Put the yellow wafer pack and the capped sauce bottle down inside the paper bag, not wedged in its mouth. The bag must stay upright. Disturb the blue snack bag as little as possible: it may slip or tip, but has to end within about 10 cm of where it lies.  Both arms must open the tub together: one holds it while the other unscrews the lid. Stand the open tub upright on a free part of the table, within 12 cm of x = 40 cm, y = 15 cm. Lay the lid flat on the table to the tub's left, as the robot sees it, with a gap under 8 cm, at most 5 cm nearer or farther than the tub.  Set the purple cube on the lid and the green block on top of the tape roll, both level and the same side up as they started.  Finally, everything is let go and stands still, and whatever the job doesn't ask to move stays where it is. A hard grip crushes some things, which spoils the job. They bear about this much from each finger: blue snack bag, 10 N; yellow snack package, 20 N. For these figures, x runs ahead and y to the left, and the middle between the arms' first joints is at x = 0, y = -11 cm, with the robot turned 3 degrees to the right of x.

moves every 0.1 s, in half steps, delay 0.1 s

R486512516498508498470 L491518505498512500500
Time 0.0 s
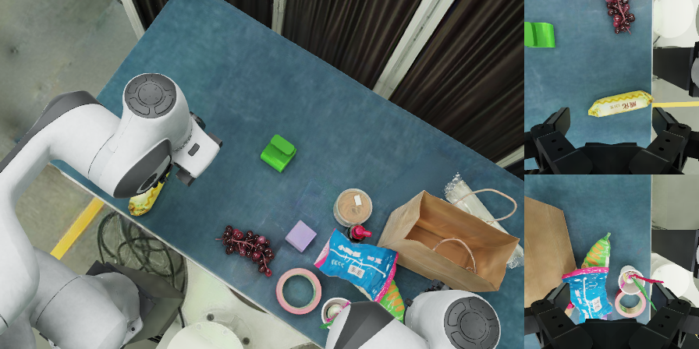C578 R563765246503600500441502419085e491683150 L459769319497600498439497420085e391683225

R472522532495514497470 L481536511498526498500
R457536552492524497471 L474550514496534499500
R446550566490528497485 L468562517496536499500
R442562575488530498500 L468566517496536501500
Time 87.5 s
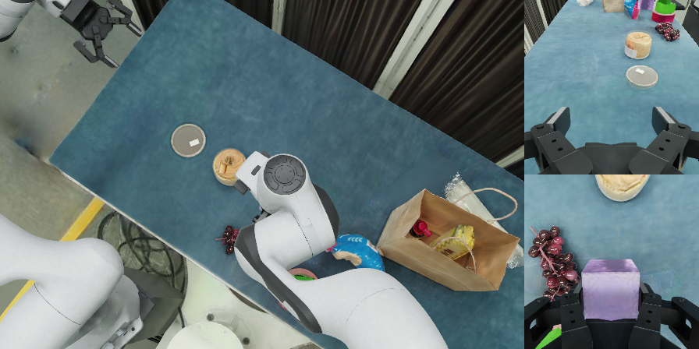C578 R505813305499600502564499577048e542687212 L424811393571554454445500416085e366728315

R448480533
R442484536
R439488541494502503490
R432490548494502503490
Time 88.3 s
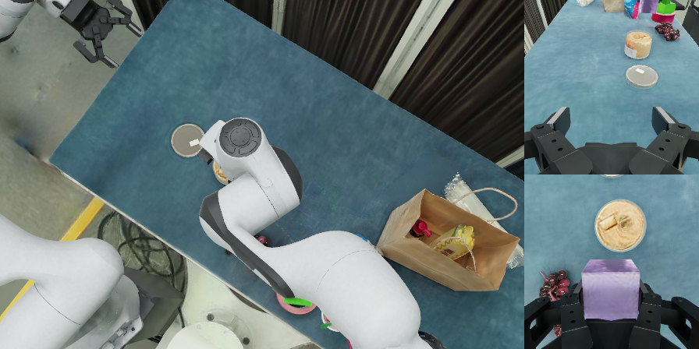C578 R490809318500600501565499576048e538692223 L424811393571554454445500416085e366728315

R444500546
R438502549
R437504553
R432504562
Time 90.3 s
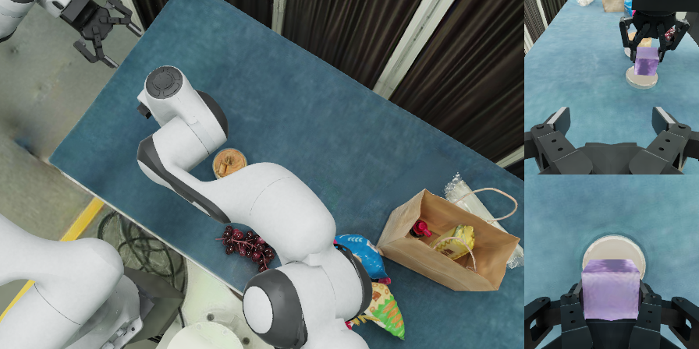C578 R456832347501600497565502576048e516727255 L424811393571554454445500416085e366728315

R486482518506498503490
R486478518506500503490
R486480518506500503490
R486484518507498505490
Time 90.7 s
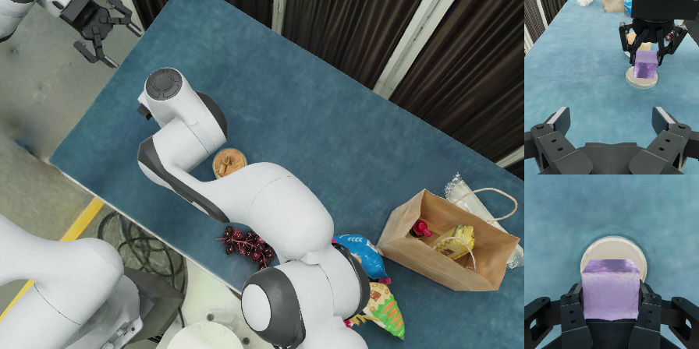C578 R455834348502600497565501576048e516728256 L424811393571554454445500416085e366728315

R488484516505498505490
R488484516505498505490
R488484516505498505490
R488484516505498505490
R488484516505498505490
R488484516505498505490
R490484514505498503490
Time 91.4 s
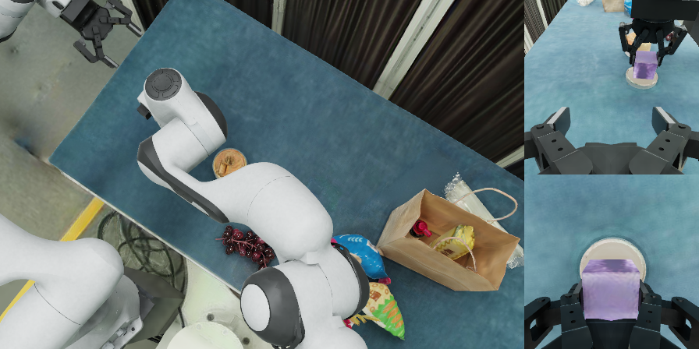C578 R455834348502600498565501576048e515728256 L424811393571554454445500416085e366728315

R491484509
R495484505
R498486502
R500488500
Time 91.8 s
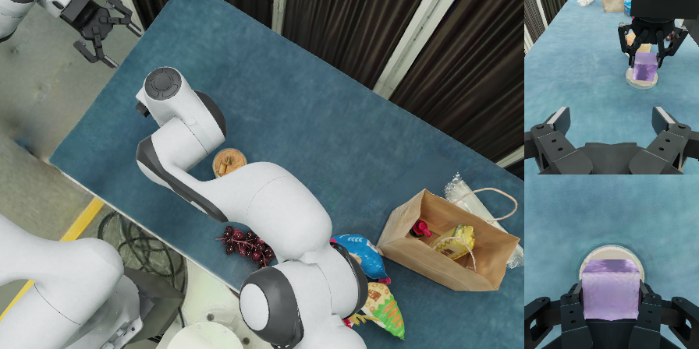C578 R454833350500600500565500576048e515729256 L424811393571554454445500416085e366728315

R502490498
R503492495
R503494495
R503494494
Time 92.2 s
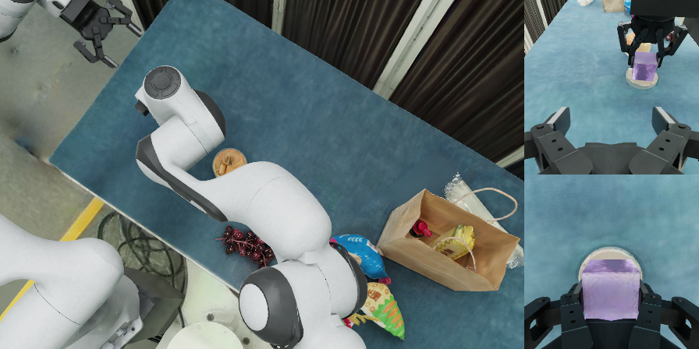C578 R454833350500600500565500576048e515729256 L424811393570554454445500416085e366728315

R503494494
R503494494
R503494494
R503494494
R503496494
R501498492
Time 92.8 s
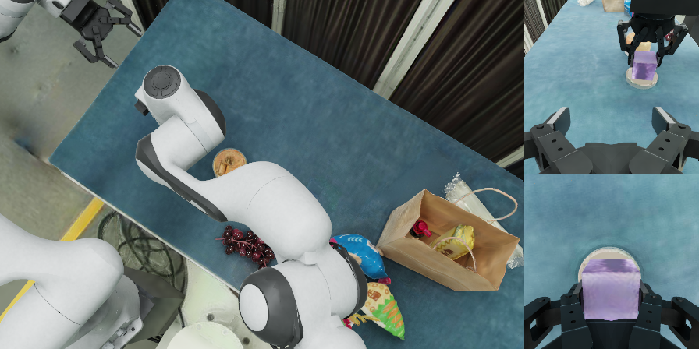C578 R454832351500600500565500576048e515728256 L424811393570554454445500416085e366728315

R501500492
R501502494
R501502496
R502500498
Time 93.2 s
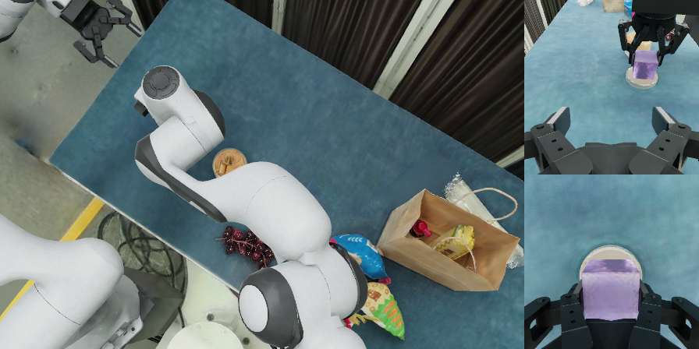C578 R454832350501600500564500577048e515728256 L424811393570554454445500416085e366728315

hold
hold
hold
hold
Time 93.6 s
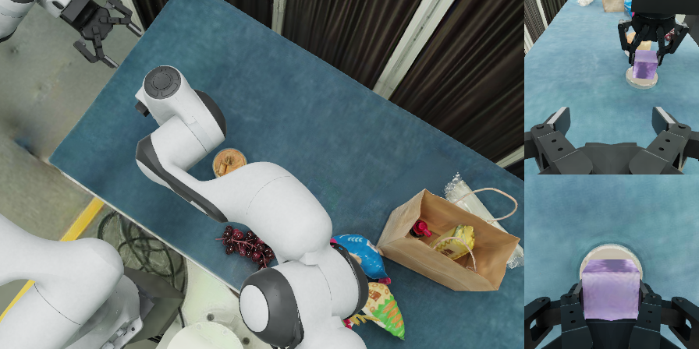C578 R454832350501600499565500576048e515728256 L424811393570554454445500416085e366728315

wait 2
R498506502
R497508506
R497508506
R497508506
R497512506
R497514506
R497516506
R497518506
R497520506
R497522506
R495522509
R495520509
R493518509500500502532
R493518509500500502532
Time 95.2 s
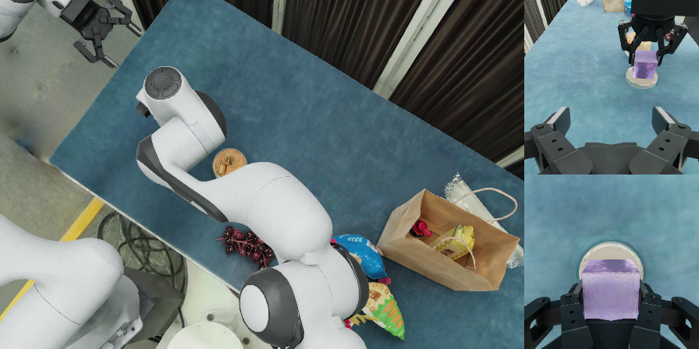C578 R455832349501600499565500576048e515728256 L424811393570554454445500416085e366728315

R493518509500500502532
R493516511500500502525
R493512511502500502514
R494506513
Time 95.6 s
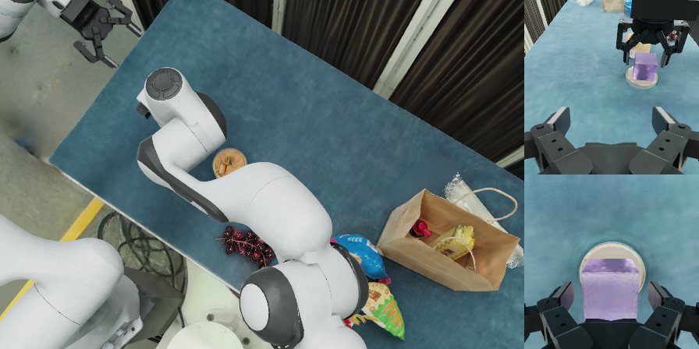C578 R454834349500600499565501576079e515729256 L424811393570554454445500416085e366728315

R495502511
R499498508
R501496504
hold
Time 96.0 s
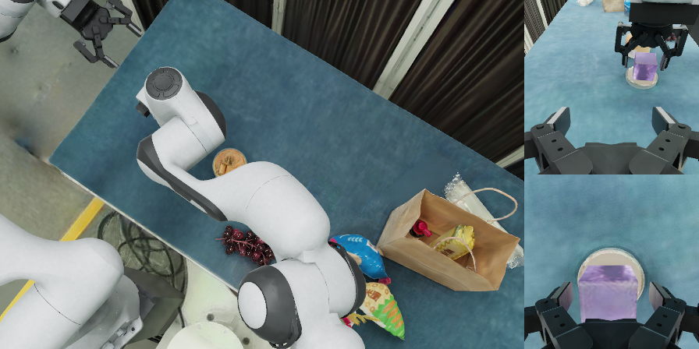C578 R453835350500600499565501576080e514730256 L424811393570554454445500416085e366728315

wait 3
R502478498
R502454498
R503426495
R507400491
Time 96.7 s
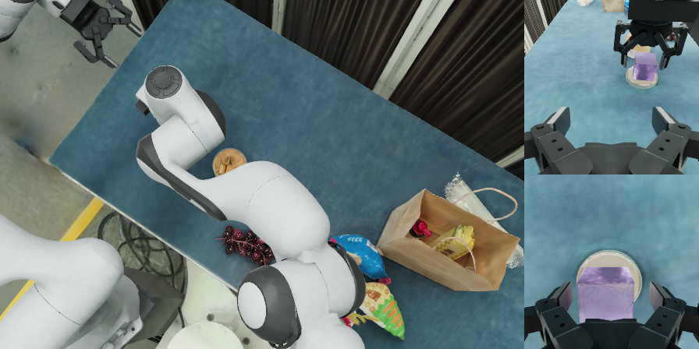C578 R453833352499600500565500576080e514729256 L424811393570554454445500416085e366728315

R519376479
R532360469
R562360449
R585366428
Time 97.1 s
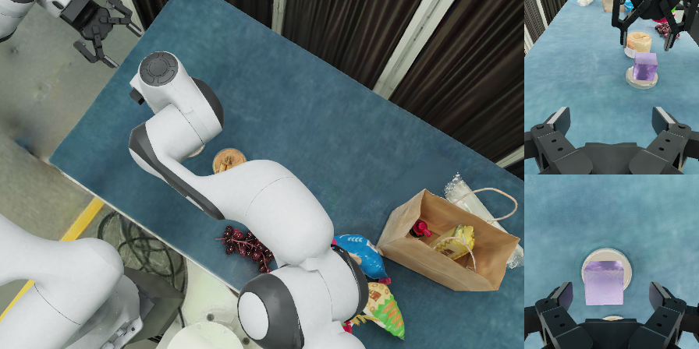C578 R454817353499600501565500576080e515722253 L424811393570554454445500416085e366728315

R597396414
R600424405495500497500
R596448402495500495500
R569470418
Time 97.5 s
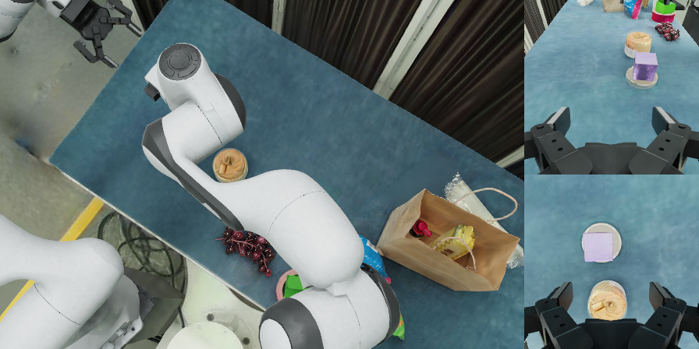C578 R466801347498600501565501576080e523709245 L424811393570554454445500416085e366728315

R564472421
R564470421
R571464418
R565468428
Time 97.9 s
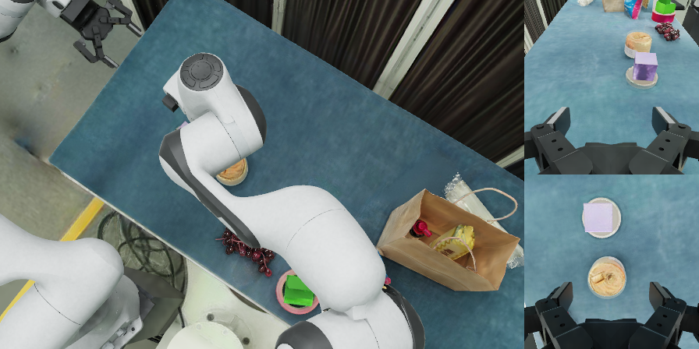C578 R474797341498600500565501576080e528702238 L424811393570554454445500416085e366728315

R571466426
R570466424
R575464417
R565474427
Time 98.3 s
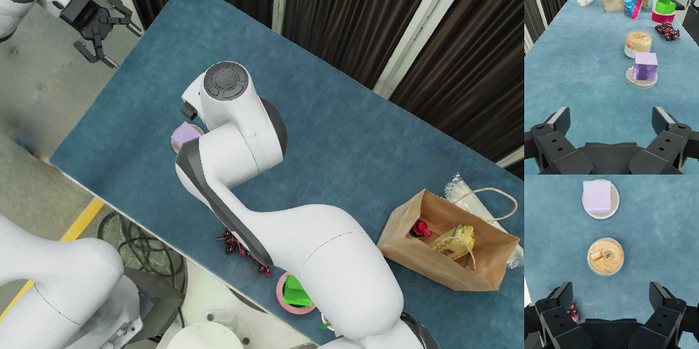C578 R484791334497600500564502577080e531694228 L424811393570554454445500416085e366728315

R569474426499502494500
R570474424499502494500
R576472419499502494500
R567478428501502492500
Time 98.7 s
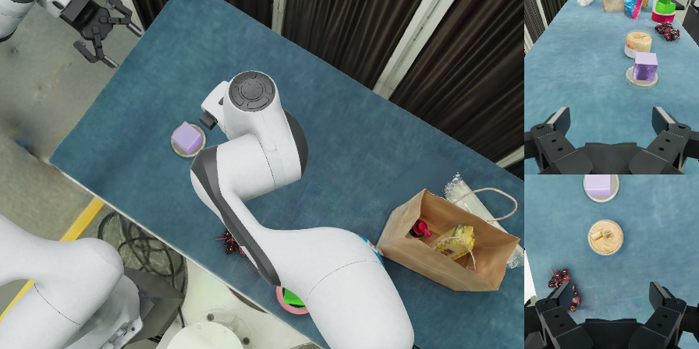C578 R492785327496600500564503577080e531687219 L424811393570554454445500416085e366728315

R571480426501502490500
R572482423500502488500
R580480418498502488500
R573488427498504486500
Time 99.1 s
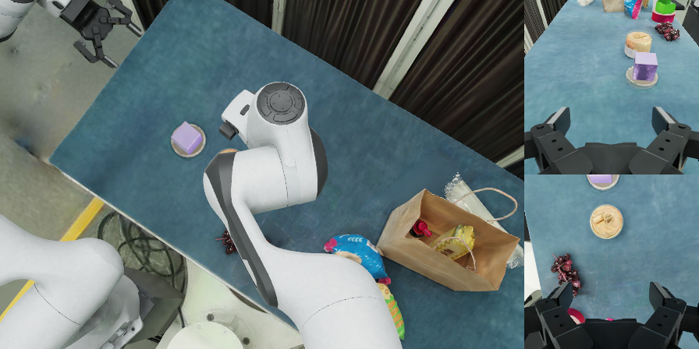C578 R501779321493600500563504577080e525681208 L424811393570554454445500416085e366728315

R579488427498504484500
R580488422498504482500
R588484417496504484500
R579490427496506482500
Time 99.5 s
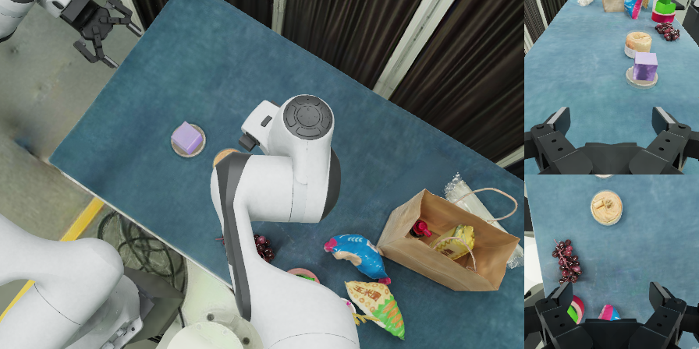C578 R509774315493600501562503578080e511677199 L424811393570554454445500416085e366728315

R578486425496506484500
R572484423496506488500
R573482417495506493500
R561488427495506495500
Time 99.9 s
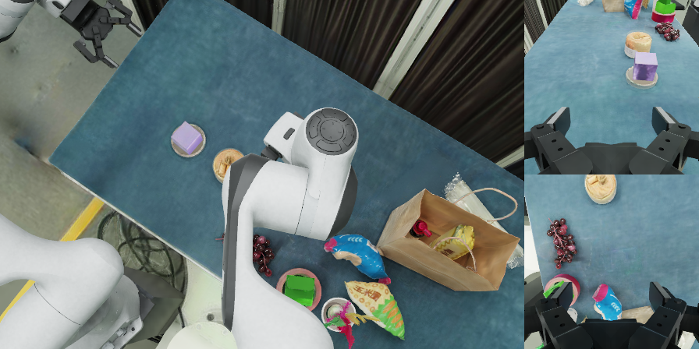C578 R520769309497600501563501578080e500677193 L424811393570554454445500416085e366728315

R561486427497506494500
R560484425497506494500
R567482418495506495500
R552486426495506497500
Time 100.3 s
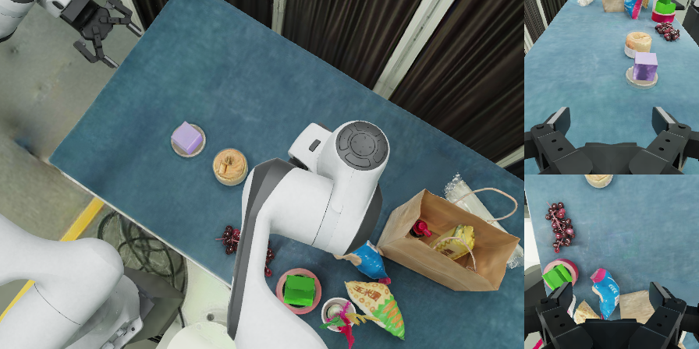C578 R530765302498600502563500578080e496677189 L424811393570554454445500416085e366728315

R554486426495506497500
R554484424495504497500
R560480419
R549488429
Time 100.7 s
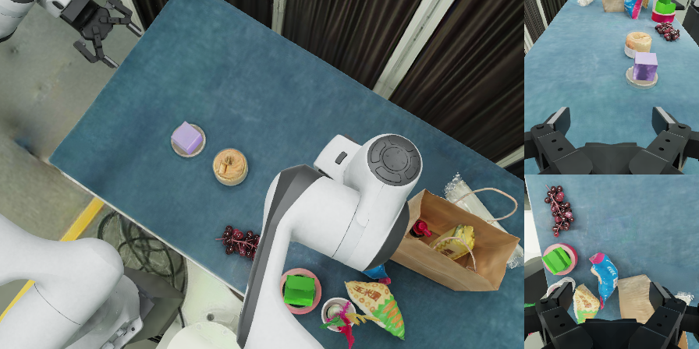C578 R540760296499600501563500578080e493677186 L424811393570554454445500416085e366728315

R551486428498504498500
R552484426496504499500
R558482419496504499500
R547488429495506497500
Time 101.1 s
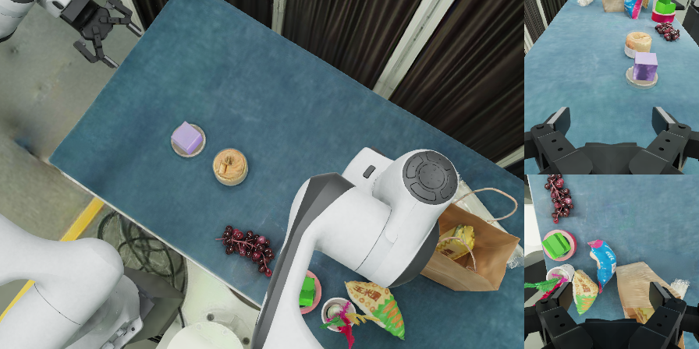C578 R549755290498600502563500578080e492677184 L424811393570554454445500416085e366728315

R549486429495504497500
R547488429493504495500
R547488429493504495500
R543488433493504495500
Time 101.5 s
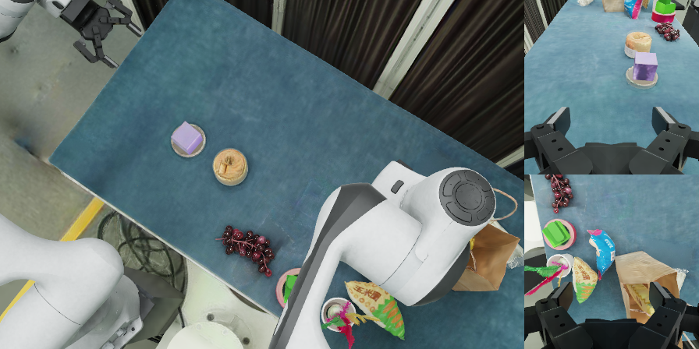C578 R556751285498600503563499577080e492677182 L424811393570554454445500416085e366728315

R536492439493504495500
R529494446493504495500
R523496450491504495500
R518498453491502495500
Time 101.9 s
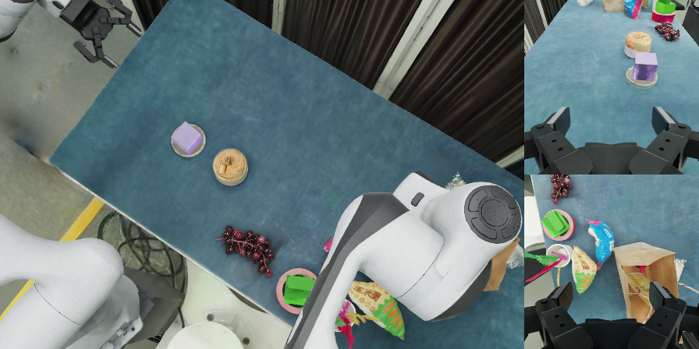C578 R562748280498600503564499577080e492677181 L424811393570554454445500416085e366728315

R516498455492502497500
R516498457492504497500
R518498457494504497500
R518498457494504497500
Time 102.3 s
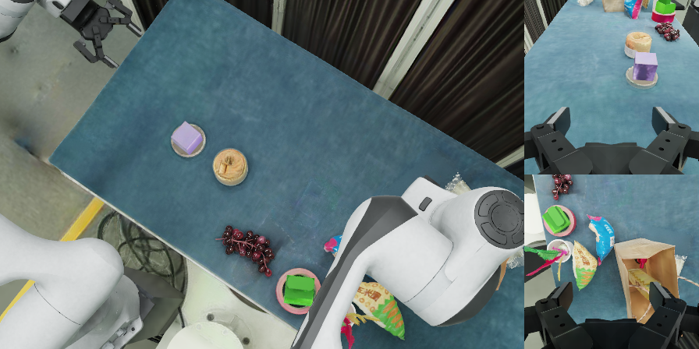C578 R565747278498600503563499577080e493677181 L424811393570554454445500416085e366728315

R513502462494504497500
R507504463492504497500
R503506465491504495500
R502506467491502495500
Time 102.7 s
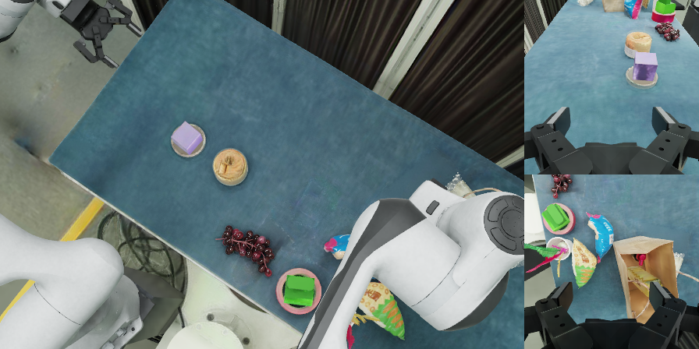C578 R567746277498600503564499577080e493677181 L424811393570554454445500416085e366728315

R502506467491504495500
R502506469492504497500
R500506474494504497500
R499508480
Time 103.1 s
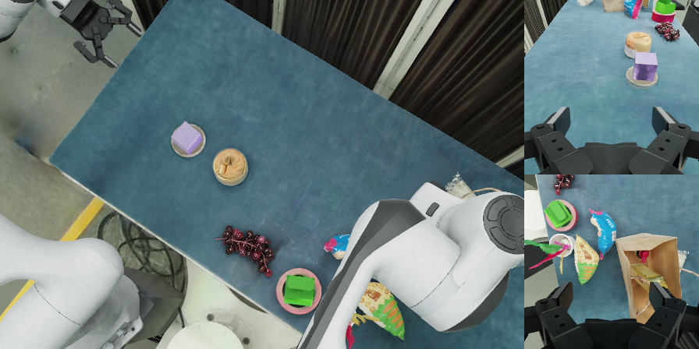C578 R567746275499600501564500577080e492677181 L424811393570554454445500416085e366728315

R498508488
R497508492
R498506498
hold
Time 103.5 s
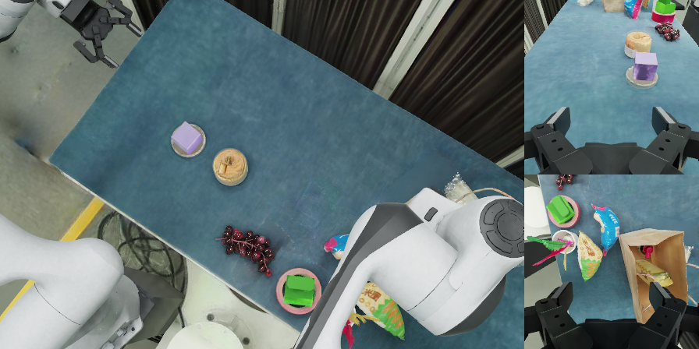C578 R567747272500600499564501577080e491678180 L424811393570554454445500416085e366728315

R503500504
R503500506
R503500506
R503500506
R503500506
R501500504
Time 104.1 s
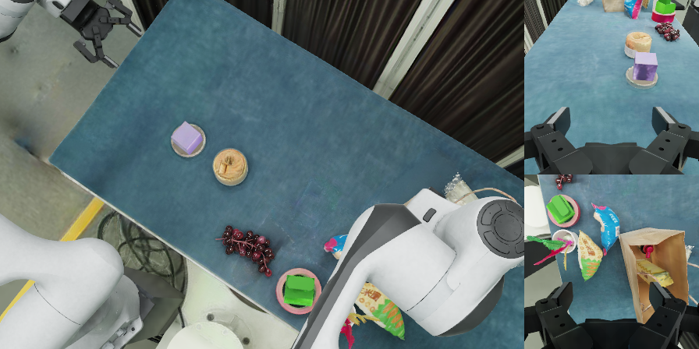C578 R567747272500600499565500576080e490678180 L424811393570554454445500416085e366728315

hold
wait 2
R500500502500546500500
R500500502500592500500
R500500502500628500500
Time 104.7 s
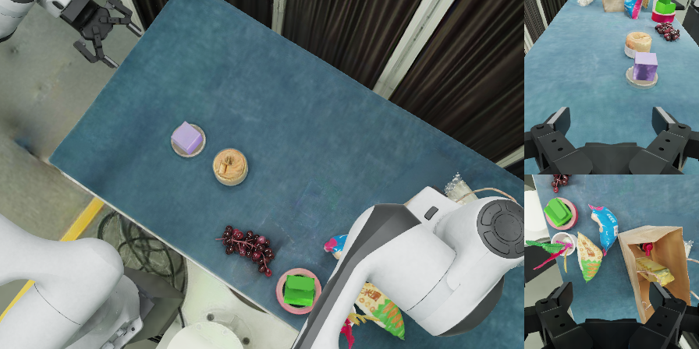C578 R567747272500600499574500568080e490678180 L424811393570554454445500416085e366728315

R498498502502642502500
R497494505504648501500
R495490505504650501500
R492488503504652501500
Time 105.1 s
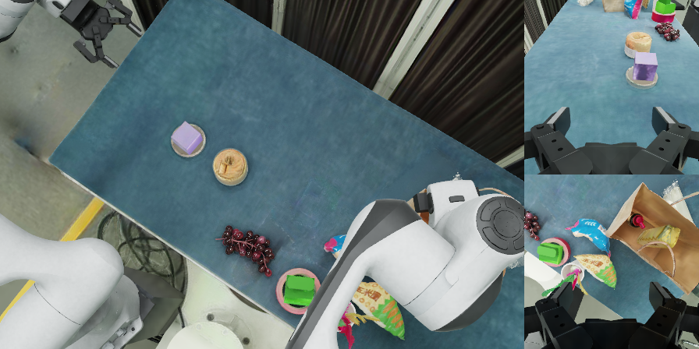C578 R568748272501600498600499500080e488678183 L424811393570554454445500416085e366728315

R490488501504652501500
R488488500504652501500
R488488500504652501500
R492504483503618506505
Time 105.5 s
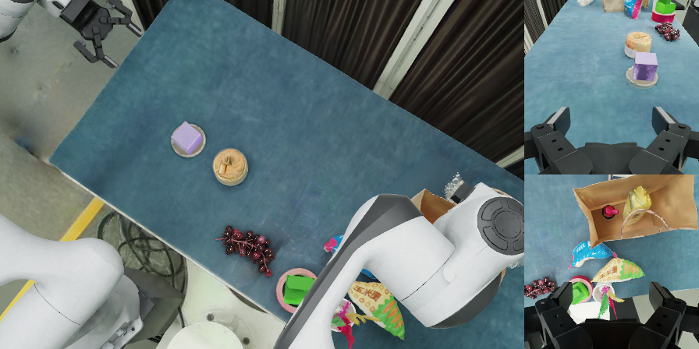C578 R569749273501600499569498427080e484680187 L424811393570554454445500416085e366728315

R495520466503582508505
R501540449506560511505
R505556437506554513500
R503544449505540509500
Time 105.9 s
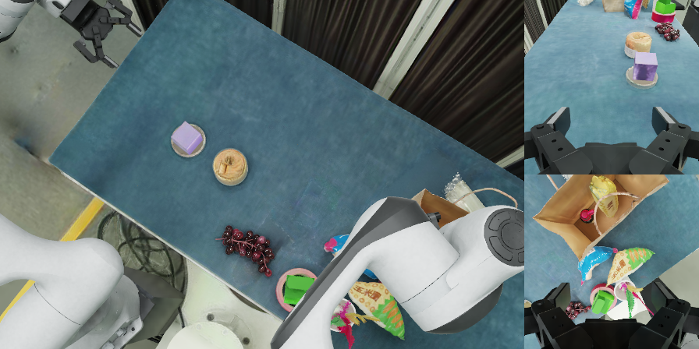C578 R570752269498600499529499404085e481682190 L424811393570554454445500416085e366728315

R505546449507538509500
R505548449509542509500
R501536462509534507500
R504542455507536507500
